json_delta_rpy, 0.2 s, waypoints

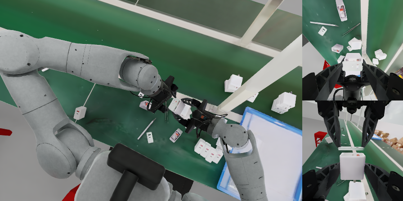R 330 -29 200, 16 89 -42, 98 -9 19, 56. L 320 3 247, 13 -46 -88, 98 -5 18, 49. Camera 79 -28 1014, 26 14 -95, 46 -89 0

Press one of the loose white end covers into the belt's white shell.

{"right": {"position": {"x": 0.1, "y": 0.3, "z": 0.0}, "rotation": {"roll": 0.1, "pitch": -0.1, "yaw": 0.0}, "grip": 0.19}, "left": {"position": {"x": 1.2, "y": 0.0, "z": -0.6}, "rotation": {"roll": -0.2, "pitch": 0.0, "yaw": 0.0}, "grip": 0.49}}
